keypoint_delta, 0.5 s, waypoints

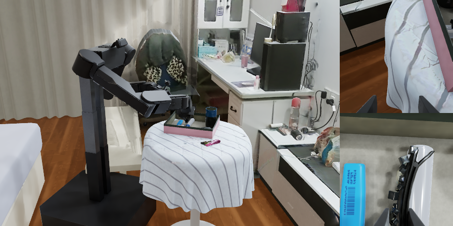R 105 745 1926, 13 86 50, 97 -1 -25, 16. L 15 695 2129, 82 50 -28, -33 1 -95, 36. Camera 788, 0 34 94, 100 0 0

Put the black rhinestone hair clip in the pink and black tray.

R495525508513501494482501502 L500500500502500504499500496
